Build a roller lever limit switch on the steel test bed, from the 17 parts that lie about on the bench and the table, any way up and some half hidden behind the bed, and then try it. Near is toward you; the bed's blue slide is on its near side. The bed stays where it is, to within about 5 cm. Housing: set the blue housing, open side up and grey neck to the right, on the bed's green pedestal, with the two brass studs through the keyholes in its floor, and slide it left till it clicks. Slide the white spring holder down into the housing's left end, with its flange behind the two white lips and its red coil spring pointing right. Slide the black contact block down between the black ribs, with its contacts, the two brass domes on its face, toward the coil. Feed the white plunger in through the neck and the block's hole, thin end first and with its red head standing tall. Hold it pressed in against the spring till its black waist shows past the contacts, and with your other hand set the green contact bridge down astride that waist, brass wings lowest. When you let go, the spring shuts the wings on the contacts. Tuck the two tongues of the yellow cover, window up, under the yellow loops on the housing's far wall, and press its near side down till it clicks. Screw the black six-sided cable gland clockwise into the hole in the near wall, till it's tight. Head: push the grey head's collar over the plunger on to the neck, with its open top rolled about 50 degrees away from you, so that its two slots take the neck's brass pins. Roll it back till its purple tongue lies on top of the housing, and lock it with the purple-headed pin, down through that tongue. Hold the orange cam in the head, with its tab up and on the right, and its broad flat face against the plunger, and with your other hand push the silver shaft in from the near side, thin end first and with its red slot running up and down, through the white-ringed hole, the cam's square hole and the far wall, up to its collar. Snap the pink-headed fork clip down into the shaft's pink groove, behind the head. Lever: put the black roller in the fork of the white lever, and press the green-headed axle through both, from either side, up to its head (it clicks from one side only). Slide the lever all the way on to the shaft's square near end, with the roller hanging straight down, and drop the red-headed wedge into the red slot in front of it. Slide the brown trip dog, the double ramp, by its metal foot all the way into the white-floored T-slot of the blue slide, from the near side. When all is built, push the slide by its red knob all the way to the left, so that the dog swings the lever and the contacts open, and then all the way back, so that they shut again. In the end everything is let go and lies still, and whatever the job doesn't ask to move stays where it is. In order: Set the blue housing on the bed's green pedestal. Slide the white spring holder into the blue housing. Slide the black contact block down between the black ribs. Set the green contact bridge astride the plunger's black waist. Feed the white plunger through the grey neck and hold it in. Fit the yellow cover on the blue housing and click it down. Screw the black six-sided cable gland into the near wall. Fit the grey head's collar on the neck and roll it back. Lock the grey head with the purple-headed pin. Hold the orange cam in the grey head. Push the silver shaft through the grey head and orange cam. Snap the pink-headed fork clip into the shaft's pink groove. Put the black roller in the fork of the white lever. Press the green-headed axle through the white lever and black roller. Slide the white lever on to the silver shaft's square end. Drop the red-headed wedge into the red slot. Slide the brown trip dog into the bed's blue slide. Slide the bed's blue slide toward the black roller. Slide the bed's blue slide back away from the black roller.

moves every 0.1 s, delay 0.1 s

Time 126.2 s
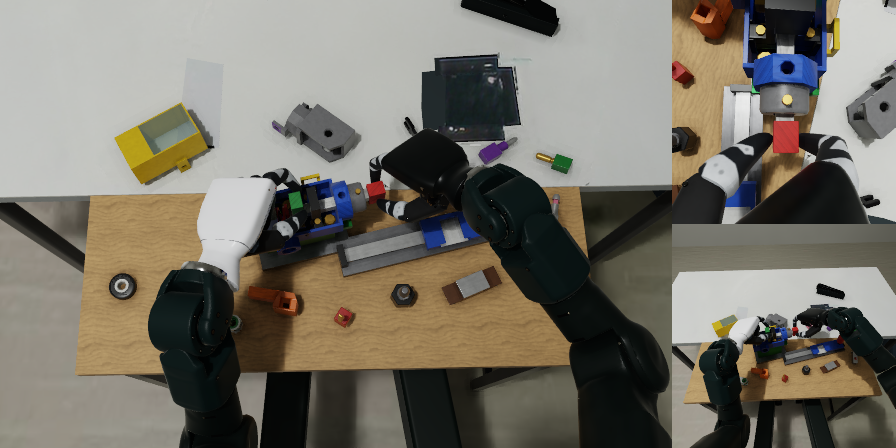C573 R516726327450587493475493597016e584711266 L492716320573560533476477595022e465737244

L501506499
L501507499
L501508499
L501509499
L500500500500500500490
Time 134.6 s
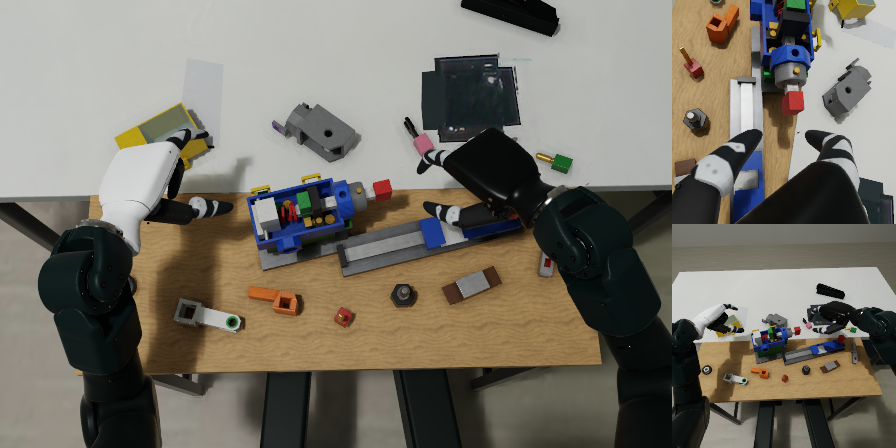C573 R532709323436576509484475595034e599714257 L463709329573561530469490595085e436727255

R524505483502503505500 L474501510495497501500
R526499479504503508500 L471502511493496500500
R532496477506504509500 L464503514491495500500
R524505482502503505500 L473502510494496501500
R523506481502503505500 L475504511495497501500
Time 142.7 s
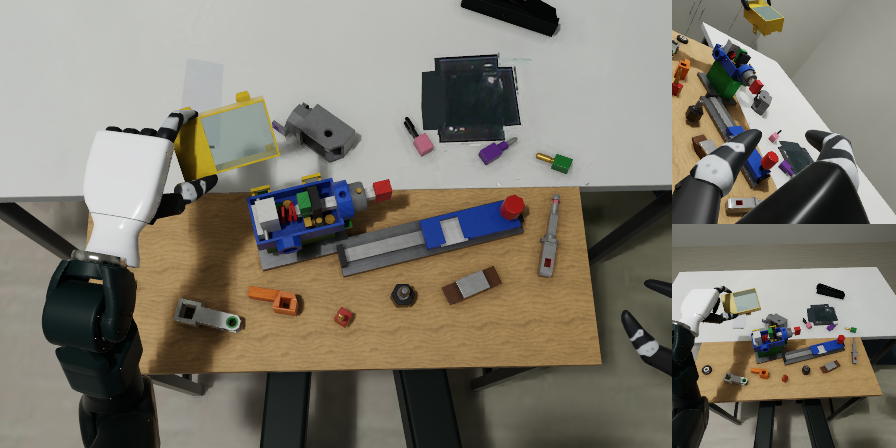C573 R588697285419506558543440567035e609733189 L464689328559558556480443580066e436727255

L521494483512504504490
L523497482512505504490
L526495480516505506490
L522496483512504504490
L523500482511504504490
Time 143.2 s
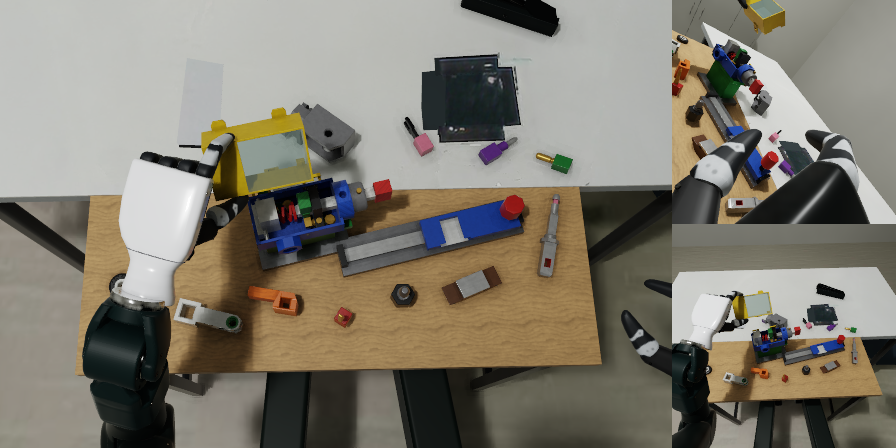C573 R588697285419506558543440567035e609733189 L474686320558549565490425565066e441734247

L525498480516504506490
L522499483512505504490
L522503483511505504490
L525501480515504505490
L521502483510504503490
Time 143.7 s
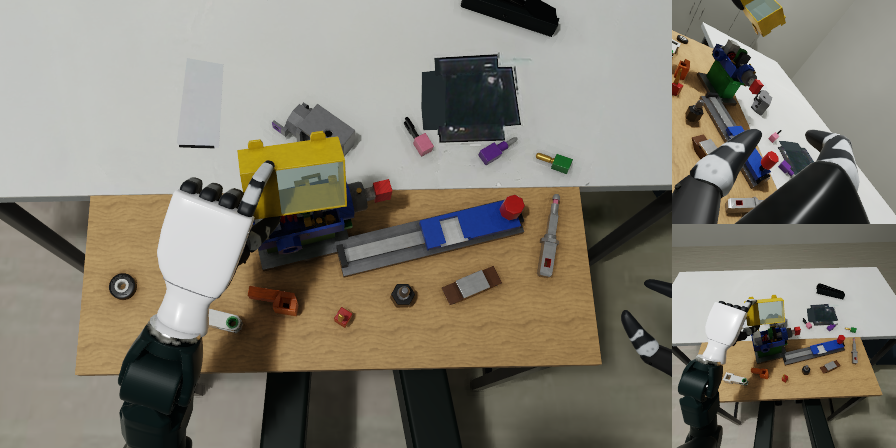C573 R588697285419506558543440567035e609733189 L486686312559538571502411546066e445740237

L521505483510505503490e496507479
L520502483514505505490e489505479
L518505485510505505490
L514508488509503504490
L513505489510503504490
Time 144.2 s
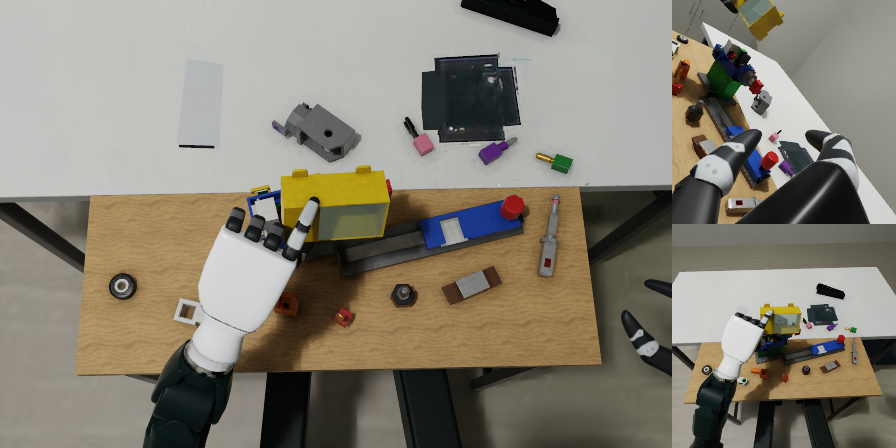C573 R588697285419506558543440567035e609733189 L496688304562528573511405528066e445744227

L514506489509504503490e485500491
L511504491507503503490e483498495
L506503494504502503490
L503501495505502502490
L503501495508502502490
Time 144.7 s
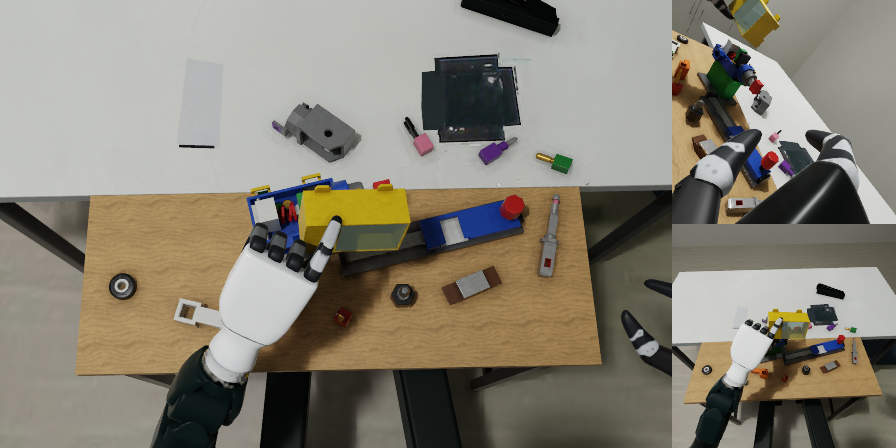C573 R588697285419506558543440567035e609733189 L501690301564523573517403516066e441744224

L504503495508502502490
L504505496507502503490e488498497
L504505495507502503490e487497499
L502503496506502502490
L501500497503502501490
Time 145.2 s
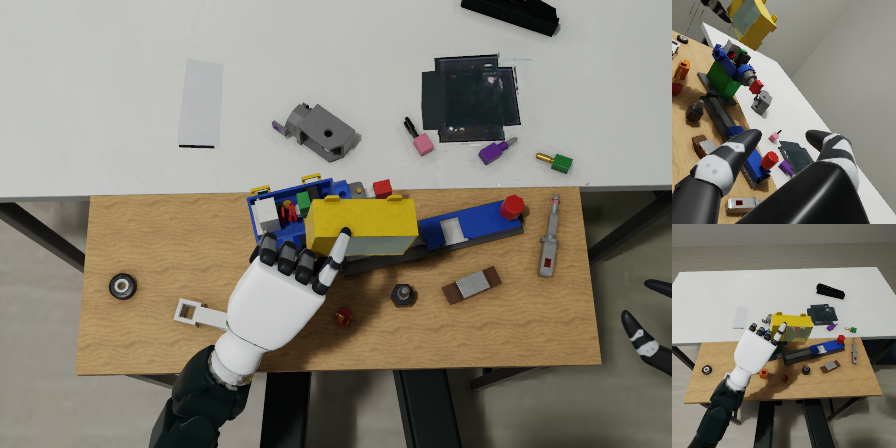C573 R588697285419506558543440567035e609733189 L503693299565518574521402505066e438744222

L499499499
L499497498
L499497498
L500497498
L500497498
L500498498
L499498499
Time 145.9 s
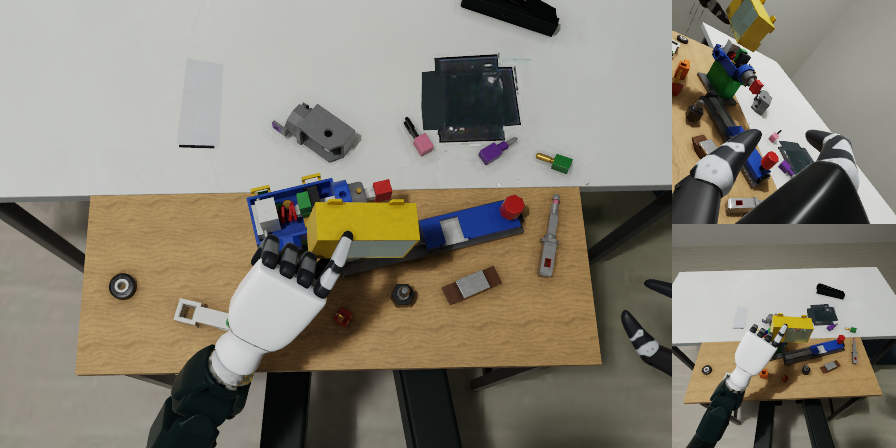C573 R588697285419506558543440567035e609733189 L503693299566517573522403503066e437743222

hold
hold
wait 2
R485500500498504496540
R470499499495507491540
R470497496497505493533
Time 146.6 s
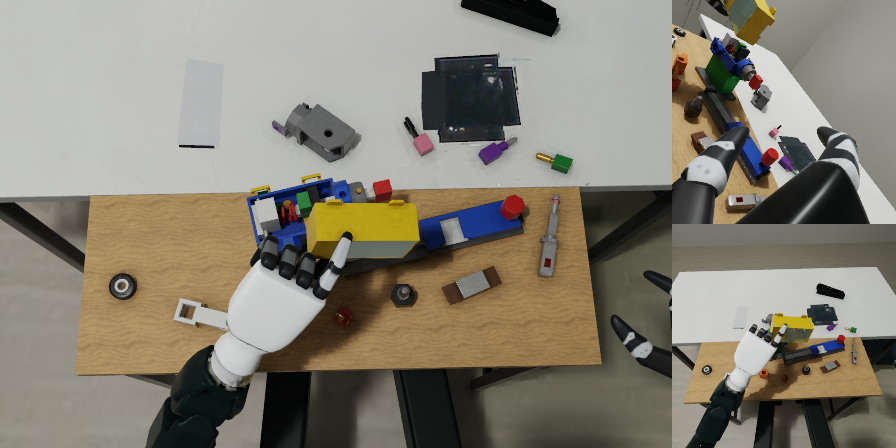C573 R587698285420510560543439567054e609733189 L503693299566517573522402503066e437743222

R470496495500504495517
R467499499500505494509
R461497498501504494500
R462494498504504494500
R462493499506504494500
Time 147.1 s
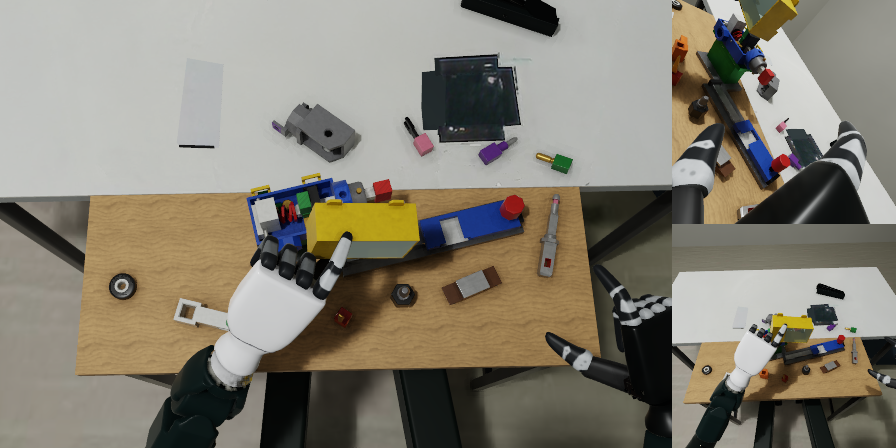C573 R569698284430524567539435565085e599738189 L503693299566517573522402503066e437743222

R462494500506503494500
R462494500507503495500
R463493501508503495500
R463494501508503496500
R462494502510503496500
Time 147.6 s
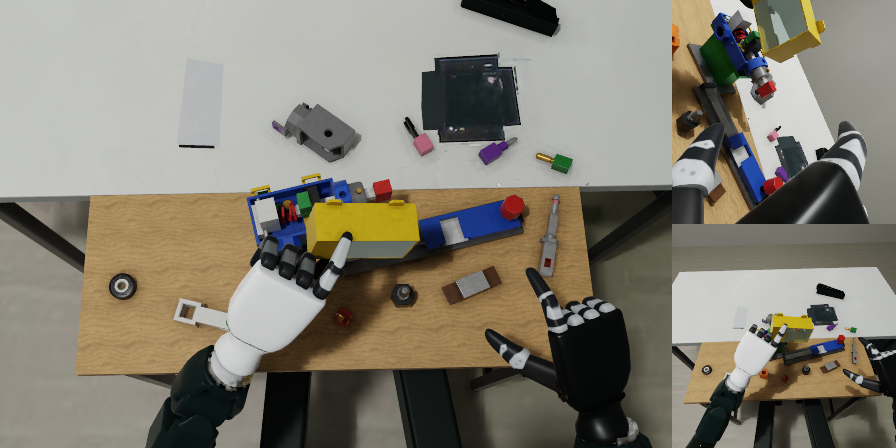C573 R551697284438526574532422555085e584744193 L503693299566517573522402503066e437743222

R461494502512502496500
R468496503510502498500
R469497505510502498500
R465497505513502496500
R473498504509501498500
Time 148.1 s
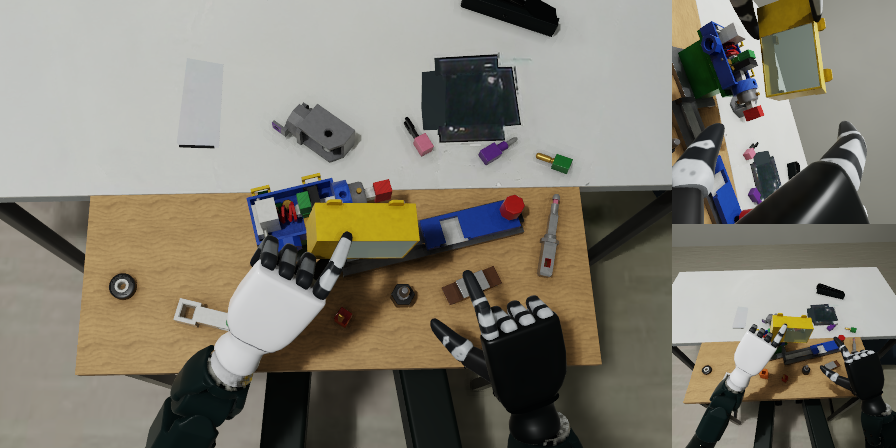C573 R534695285443517581524410536085e567747194 L503693299566517573522402503066e437743222

R475498506509501499500
R475497507512502497500e489500509
R476499506510501498500e496500510
R484499508509502499500
R486499509509502498500
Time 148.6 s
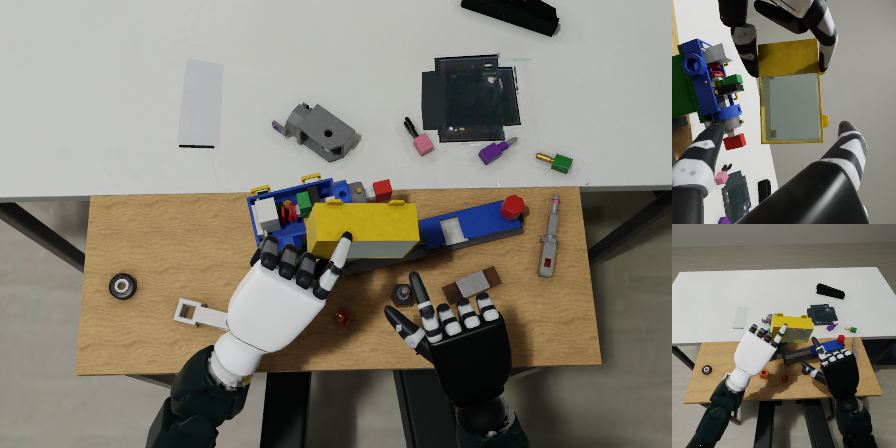C573 R522694287445505583521404520085e560747196 L503693299566517573522402503066e437743222

R486499509508501498500
R488498507507501499500e503500515
R493498505505501499500e507500512
R496499506503500498500
R498500508502501499500
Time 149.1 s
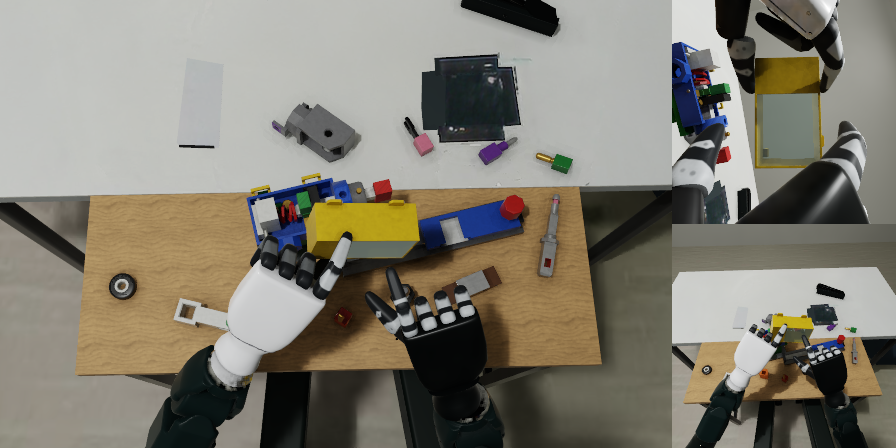C573 R516694289446496584519402507085e560747201 L503693299566517573522402503066e437743222

R496499508502501500500
R496498508502501500500
R496498508502501500500e506500513
R498498505e507500511
R499499502
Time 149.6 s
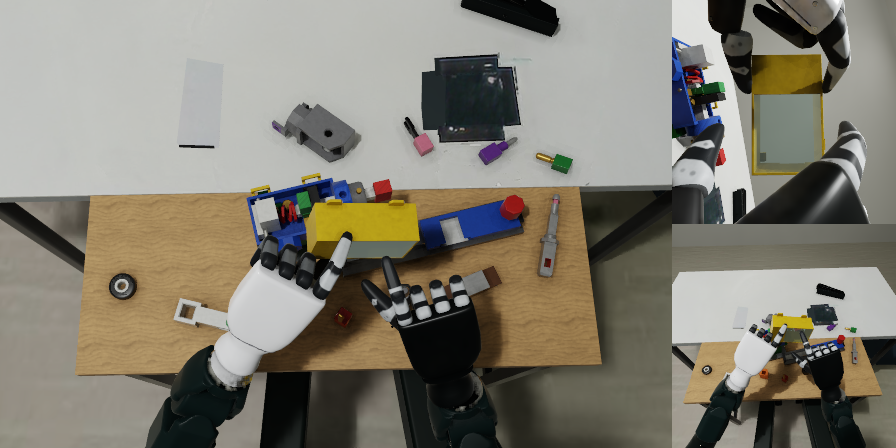C573 R514694293447494584519402505086e560747205 L503693299566517573522402503066e437743222

R501499502
hold
hold
hold
hold
hold
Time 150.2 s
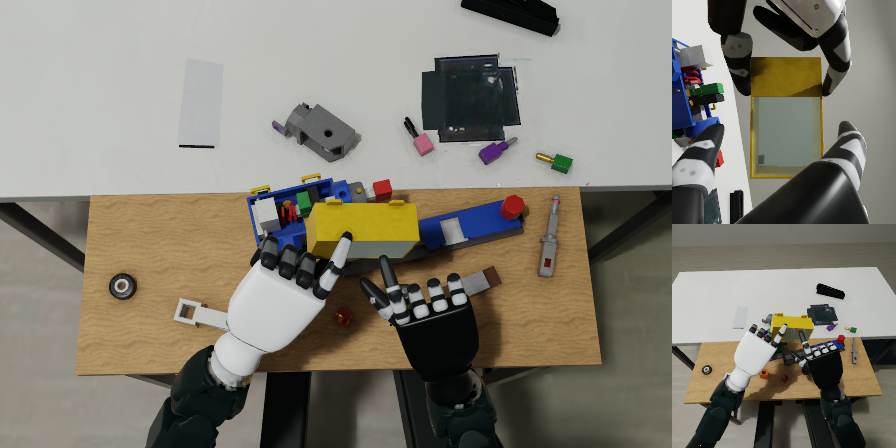C573 R514693293447494584518402504086e561747207 L503693299566517573522402503066e437743222

hold
R498500506
R497500511
R496499512
R496497509
R495497507
R496497507e503499512
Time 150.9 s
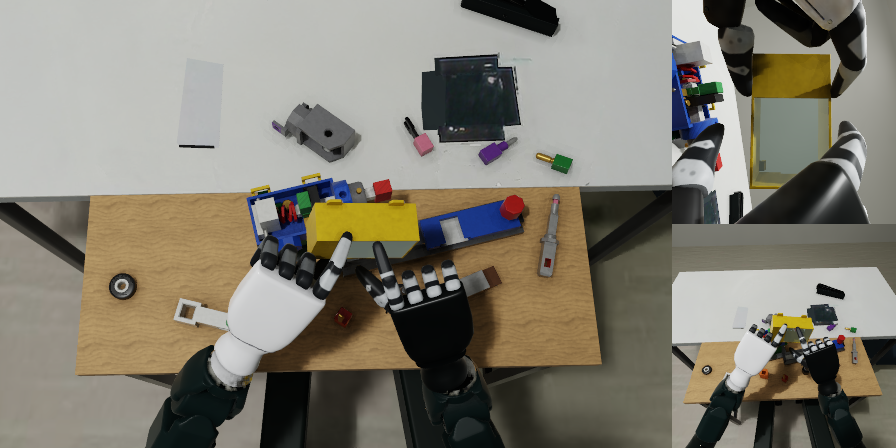C573 R513694297447494585517402504086e561746210 L503693299566517573522402503066e437743222

R496497507e504498512
R496498504
R497499504
R496499505
R497499503500500501460
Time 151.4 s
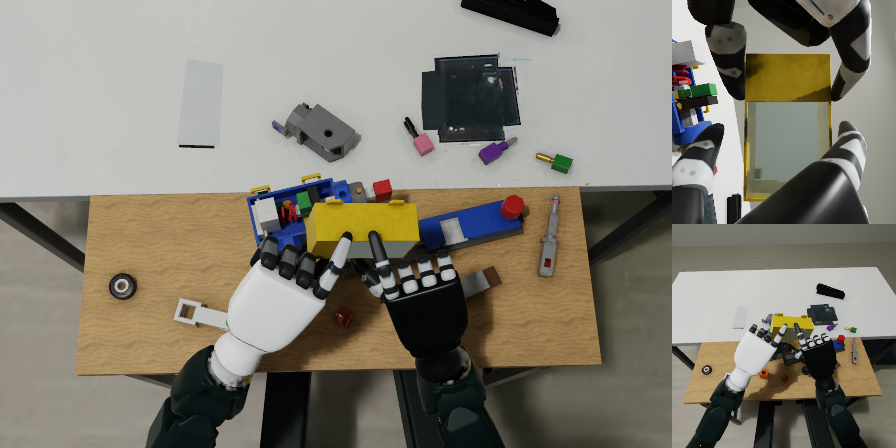C573 R512693300447494585518402504086e561746214 L503693299566517573522402503066e437743222

R499498501500500501460
R499500500500500500460e504500503
R499501500499500500460e504500502
R499501500499499500460
R499501500499499500460
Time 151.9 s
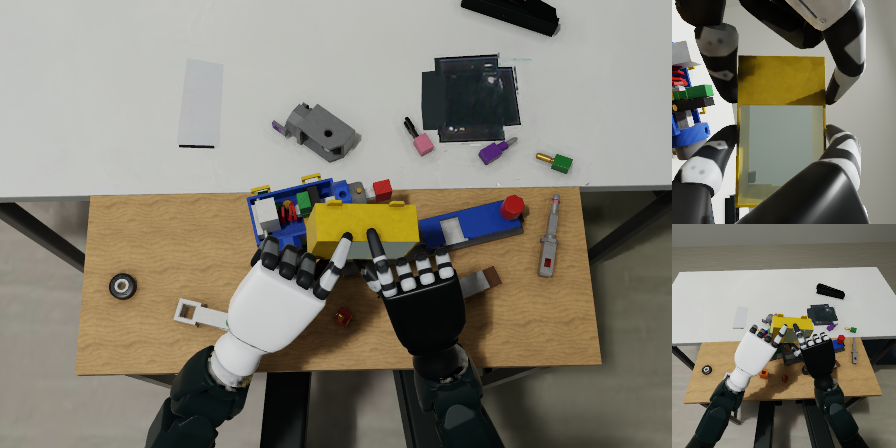C573 R511693300448493585518402503066e562746215 L503693299566518573523403503067e436743222

hold
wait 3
L500500500500500500523
L501500500500500500523
L501500500500500500519
R501498499 L500502501500499500505
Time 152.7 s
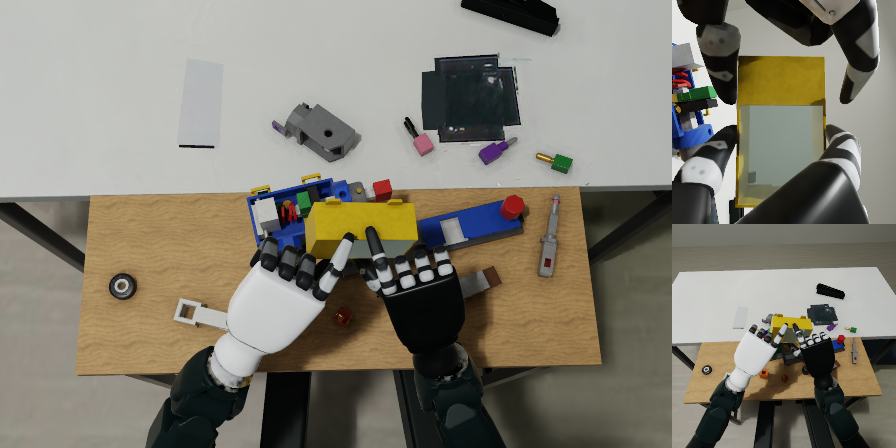C573 R511693301447494585519402505066e562745216 L503692298566516573522402502077e437743222

R501498499 L500503501
L500503501
hold
hold
hold
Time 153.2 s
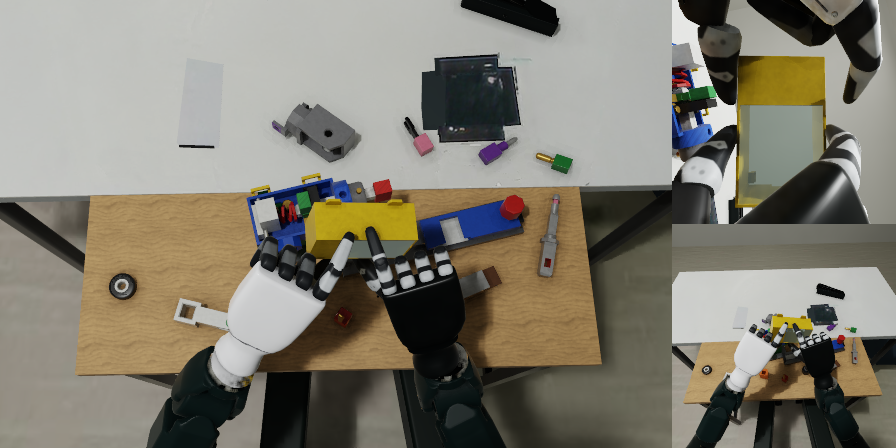C573 R511693301447494585519402505066e562745216 L503692299566516574521402502079e437743222

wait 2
L492498491499500499500
L484496482498501498500
R499500502494499499490 L472498479494501494500
R497500503488498497490 L465502484490501491500
R497499501489498497490 L469504489491500492500
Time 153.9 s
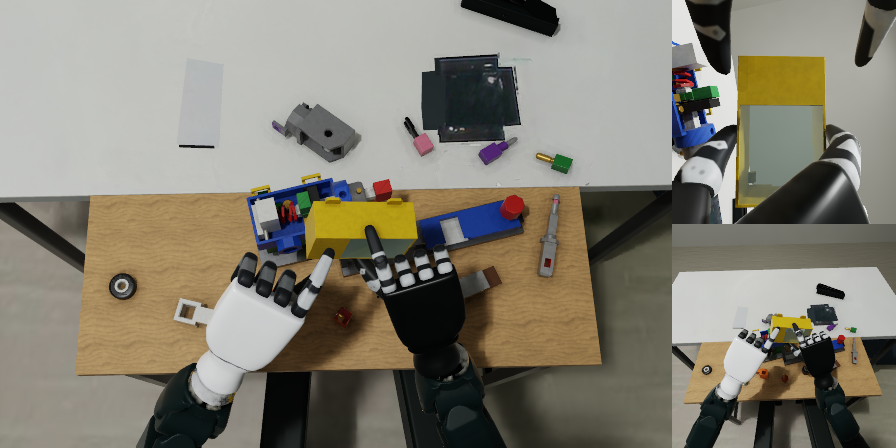C573 R511694301447499584517402510066e562745216 L496691293568515571515401506079e432743216

R497497501490498498490 L468505492491501493500
R496498504488498497490e504497513 L465505492490502491500
R494497504489497498490e504496516 L464505493492500492500
R494495504490497498490 L464505493492500492500
R494496505489497497490 L463506494490501491500
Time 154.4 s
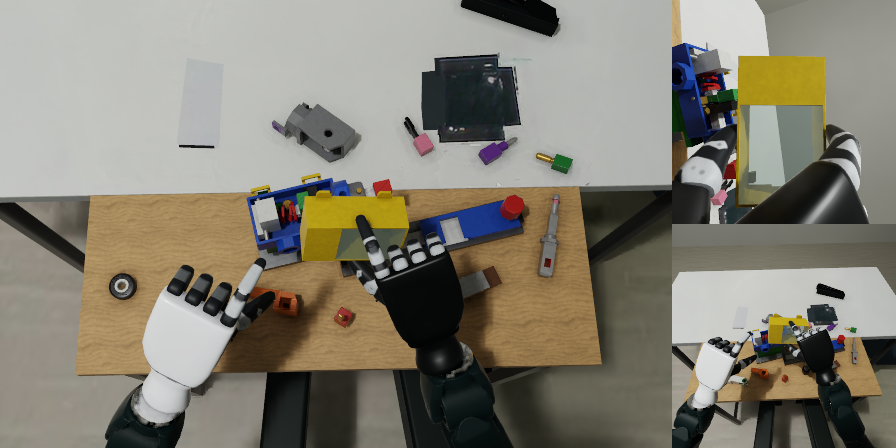C573 R509695303445520581512406531066e562745220 L481692289573514567499402522079e421740205

R493495504489497498490 L463506495491501492500
R493494505489497498490 L463506495491501493500
R491495505489497498490 L461507496490501492500
R491494505490497498490 L464507496491501493500
R490493505489496498490e497488529 L464507496491501492500
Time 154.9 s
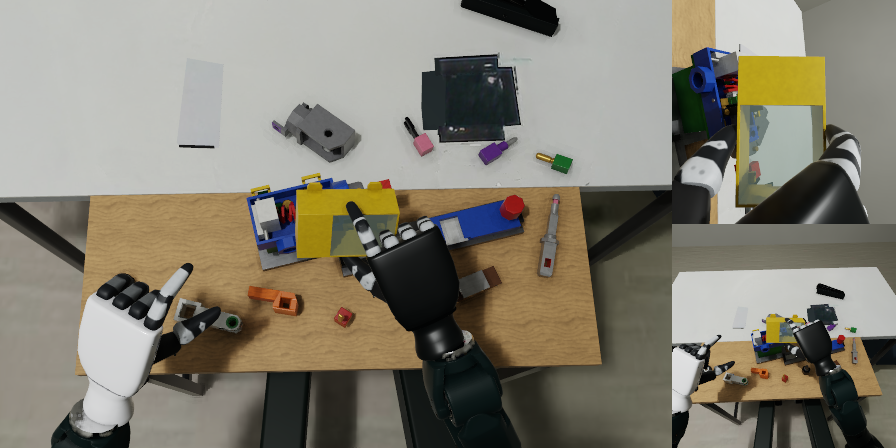C573 R507696305444538573506413550066e561742227 L465693287577511563484408535079e411734196

R490493506488496498490e497486532 L463507496490502491500
R492492507490497498490 L464507497490501493500
R491493506490497497490 L464507497490501493500
R491494507488497497490 L464506496490502491500
R490493506490497498490 L467506497491501492500
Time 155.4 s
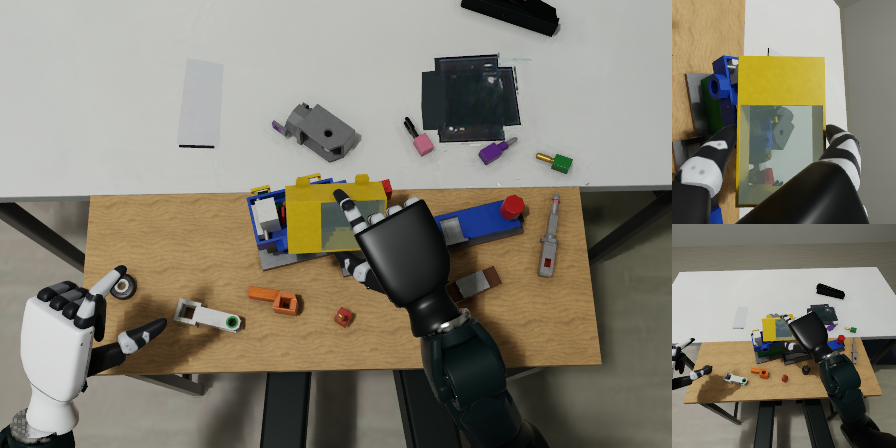C573 R504696308444558559499428569066e558736240 L446695285580508559470420552079e401723187

R489493507489497498490 L466506498491501491500
R488496507486496497490e496476533 L464505497489502489500
R489494506490497498490e499479528 L471505499491501493500e481473493
R491493508490497497490 L476505499490502493500e482473495
R490497509484496496490 L478504498488503488500
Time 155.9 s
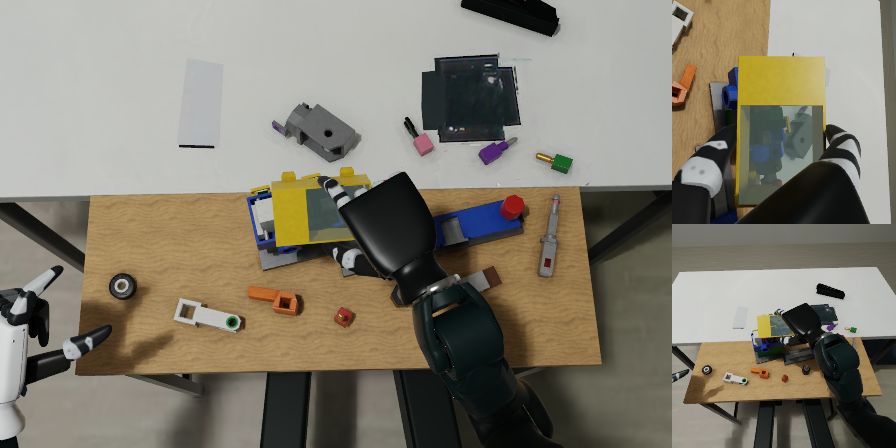C573 R499696311444571543494445583066e556727253 L430697285582503557458435564079e393713182

R489497511482496495490 L485504498492502493500
R487494511484496496490 L496503498497501499500
R487495511484495496490
R502495522485498493490
R504493524485499494490
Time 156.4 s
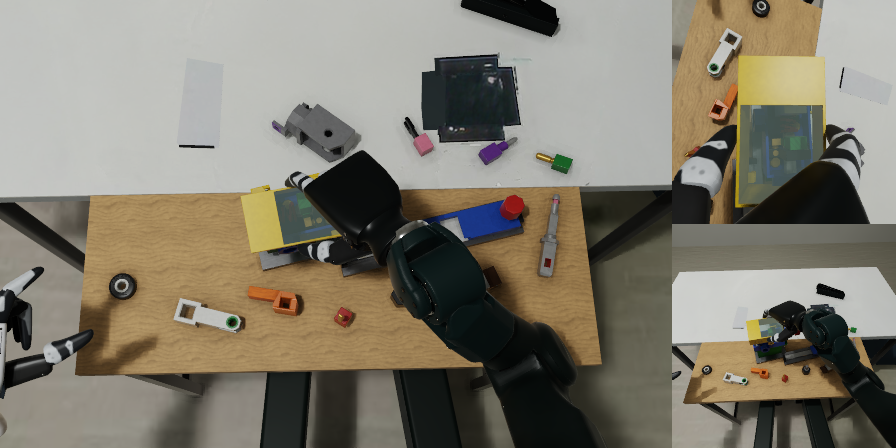C573 R491700312445582513481473594066e559714267 L425699285583501555454444569079e390708181

R497496517484497493490
R495498513484498494490
R495497511484499494490
R495499509483499494490
R495500509482499494490
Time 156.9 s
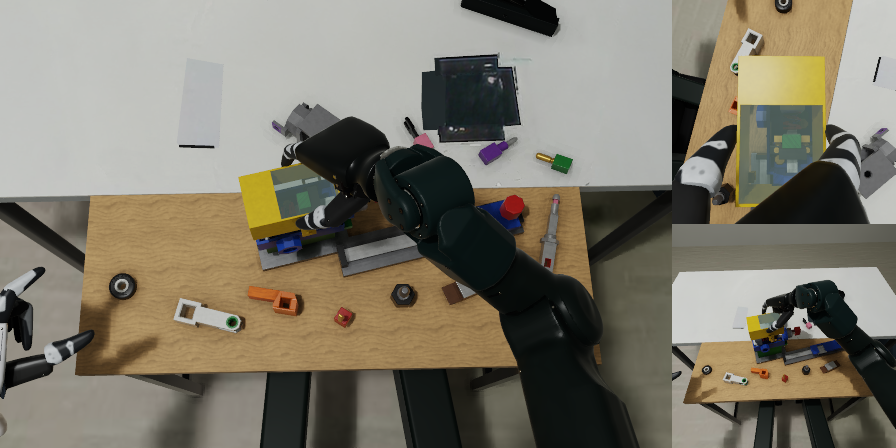C573 R490701319453587483477507597066e561695277 L425699285584501555455445570079e390708181

R497504506488499496490
R498507503493499497490
R497510499495499499490
R497509498496499499490e502494502
R498508498e506494502
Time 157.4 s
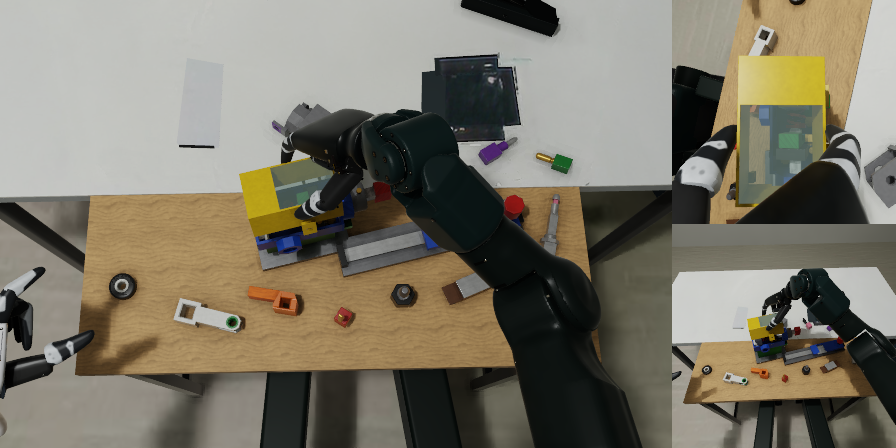C573 R489705321458585468476524594066e558687280 L425698285584501555455445570079e390708181

R502506502
R504504503
R502507500
R501508500
R501507499e505498501
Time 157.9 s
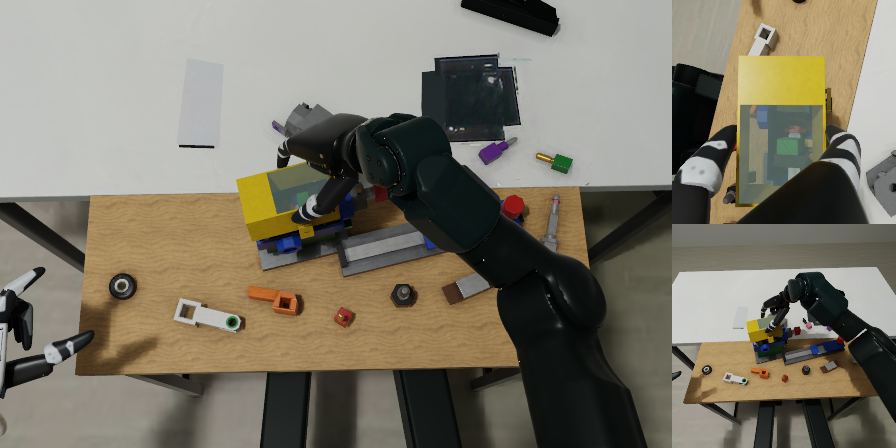C573 R489707321459585468475524594066e559687280 L425698285584501555455445570079e390708181

R500504499e505496501
R502500501
R502497502
R501498500
hold
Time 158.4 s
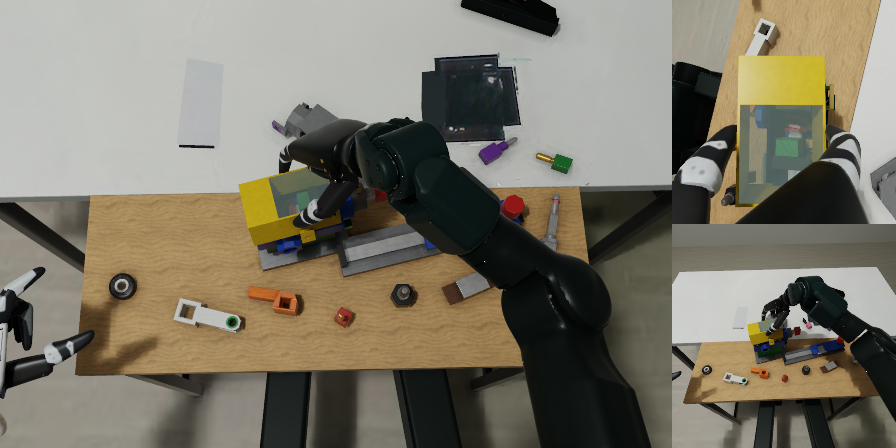C573 R489711321459585467476525594066e560687280 L425698285584501555455445570079e390708181

hold
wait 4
R500503500
R500506501
R501508501499501501490
R501509500
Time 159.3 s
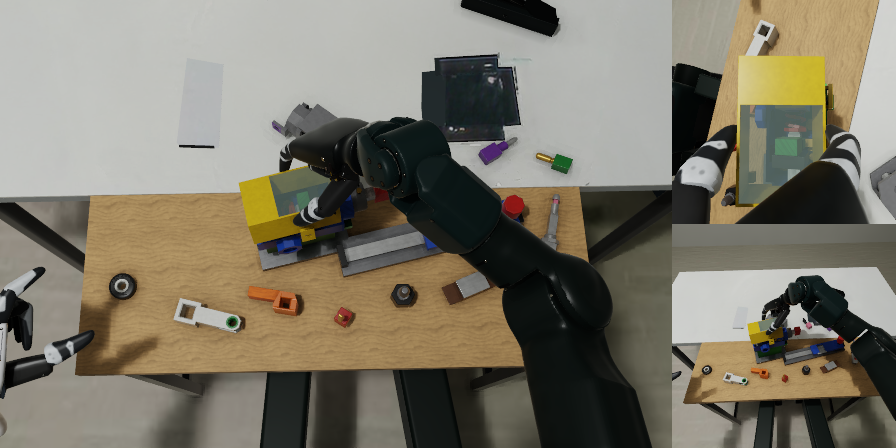C573 R489710321458585467476525594066e561687280 L425698285584501555455445570079e390708181

R501509500
R500509500
R499507500
R499507500e504498501
R499505500e503496501
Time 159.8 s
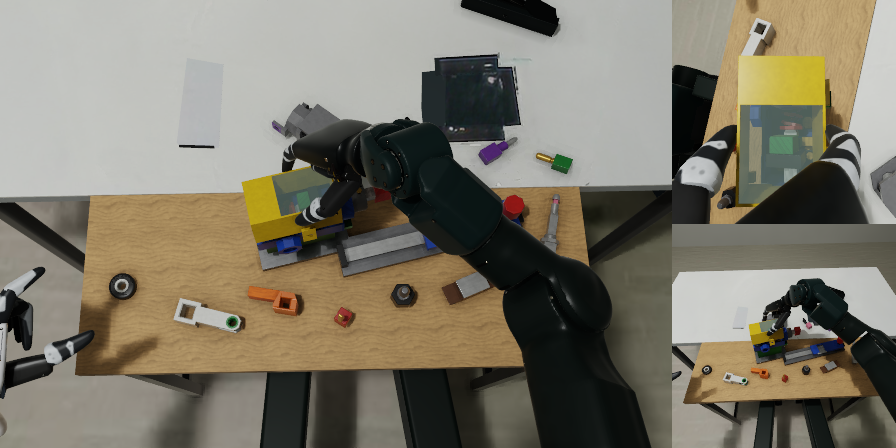C573 R489713322457584467476525594066e561688280 L425698285584501555455445570079e390708181

R501502504
R502502504
R500501503
R499501503
R498501503
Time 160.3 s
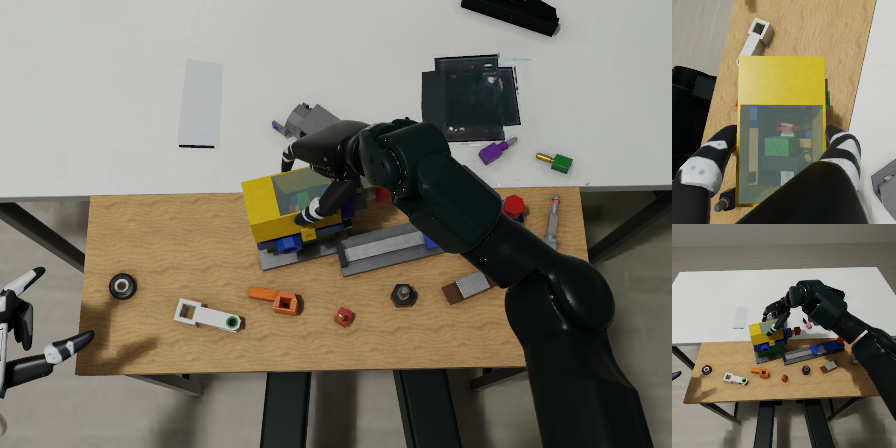C573 R489714323457584466477526594066e561687280 L425698285584501555455445570079e390708181

R498501504
R498501503
R498501503
R498501503
R499501503
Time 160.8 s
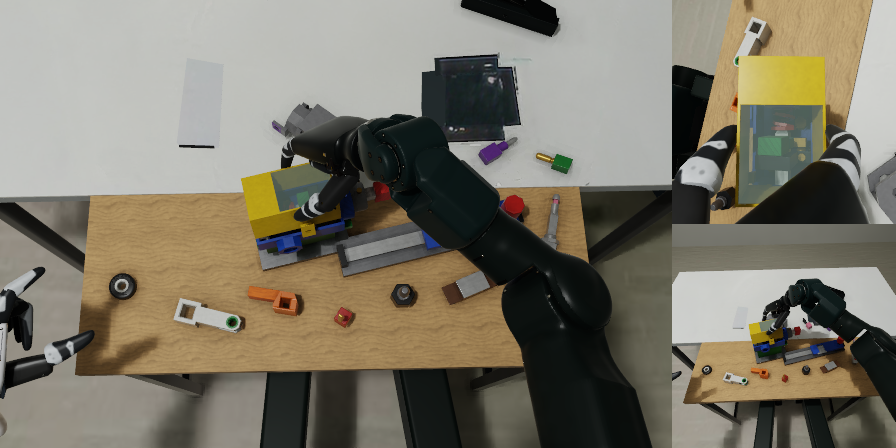C573 R489714324457584466477526594066e561687280 L425698285584501555455445570079e390708181

R499500501
hold
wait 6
R501501500503501501490
R502501498505501501490
R504502498506501502490
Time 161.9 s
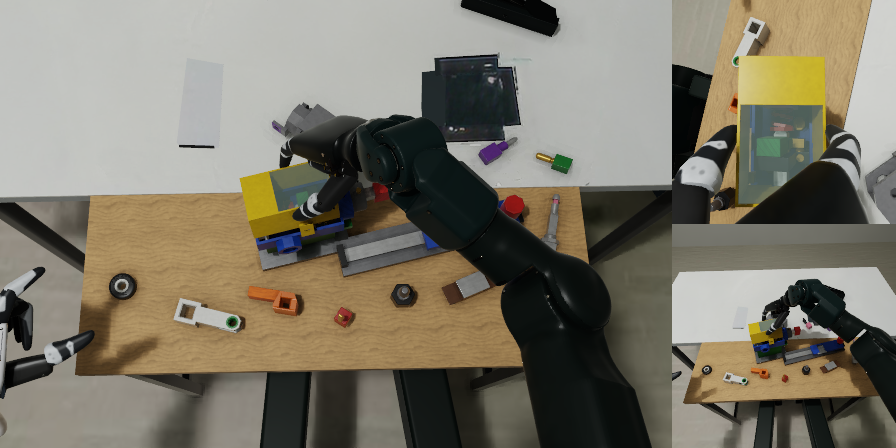C573 R489714324457584468477524594066e561687280 L425698285584501555455445570079e390708181

R504503497506501502490
R504504496506501502490
R504505496506501501490
R504505496505501501490
R504504497504500501490
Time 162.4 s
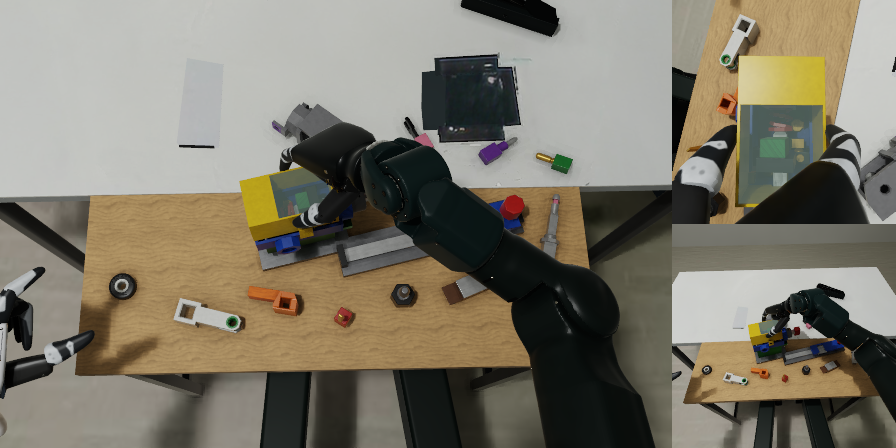C573 R489715323454586479477512597066e564693278 L425698285584501555455445570079e390708181

R504504497504500501490
R504505497504500501490e501518493
R503505497504501501490e499520491
R502506497503501502490
R502506497504500501490
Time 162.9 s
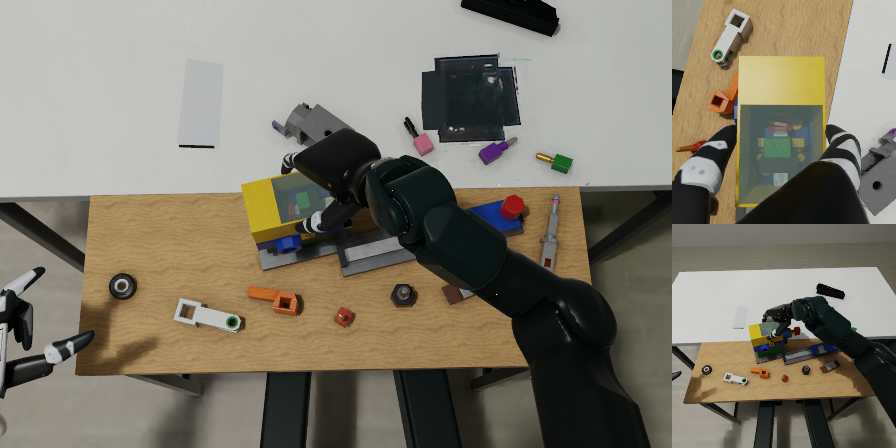C573 R489715322453587486477503597066e566699276 L425698285584501555455445570079e390708181

R503506498504501501490
R503507498505501501490e499520489
R503507498505501502490e497523487
R502507497
R502506499
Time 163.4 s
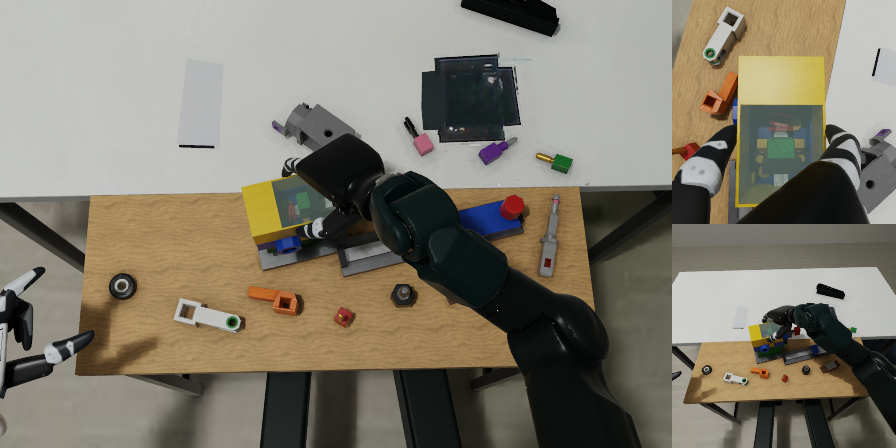C573 R489716321450587493477495597066e566704273 L425698285584501555455445570079e390708181

R502504500
R503504501
R503504501
R503504501
R503504501
R503504501
R502502500
R500500500500500500490
R501501500500500500523
R501501500500500500523e496505497
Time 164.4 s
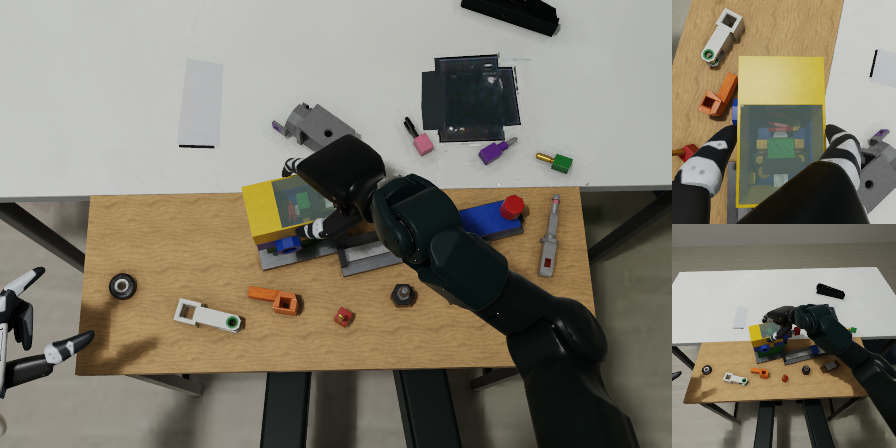C573 R489716321449586494477494597066e565706272 L425698285584501555455445570079e390708181

R501501500500500500518e496505497
R500504496498500500505
R500506496
R501505497
R501503498
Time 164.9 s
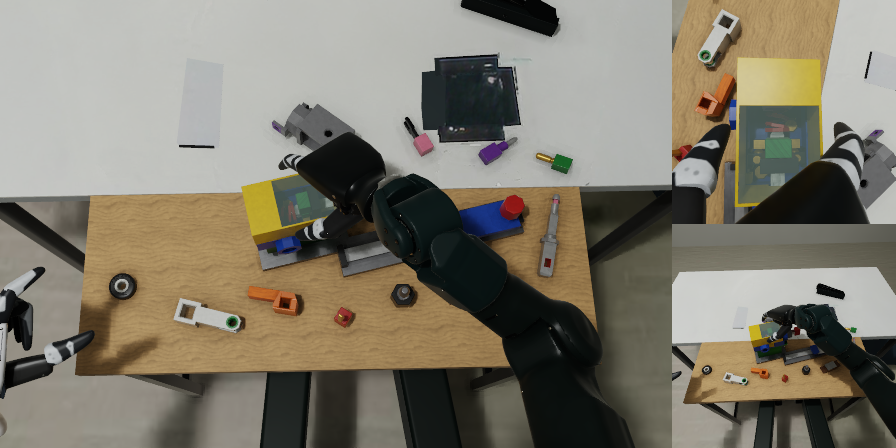C573 R489715322449586496478492597079e564707272 L425698285584501555455445570079e390708181

R501502499
hold
hold
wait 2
R507489501
R513478501
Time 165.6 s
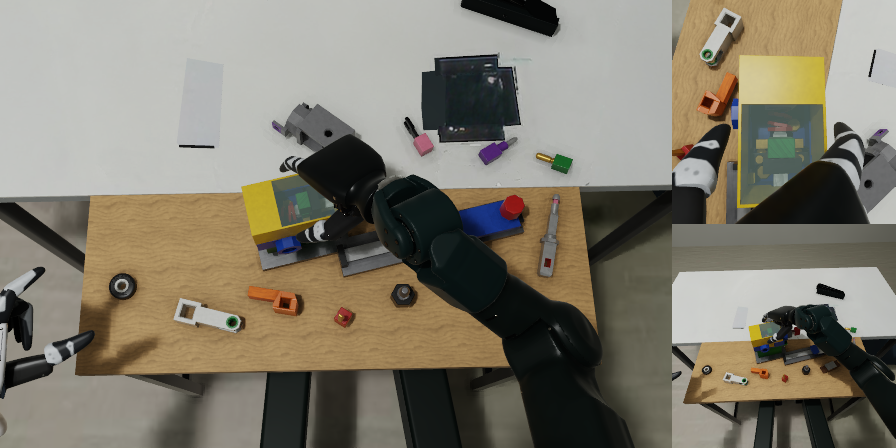C573 R490716321449586494477494597079e565706272 L425698285584501555455445570079e390708181

R522465499503493496466
R528458496506487493466
R533463494509485491485e530469513
R535472491510485491500
R524485495507491494500
